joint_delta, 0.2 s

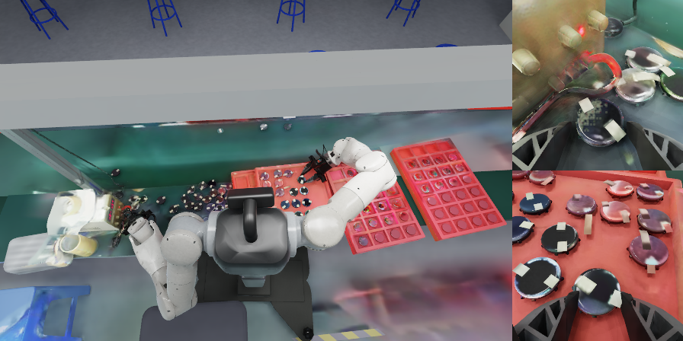R joints 7 -38 -58 -67 58 -42 61, 357 -272 80, -21 67 -71, 95 30 0, 37. L joints 125 -77 -129 -107 -41 37 16, 223 566 12, 51 49 -71, 69 -72 0, 52. Camera -195 0 1253, 46 -3 -89, -6 -100 0

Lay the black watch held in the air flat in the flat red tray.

R501502499497499503496515 L500500500500500500500460
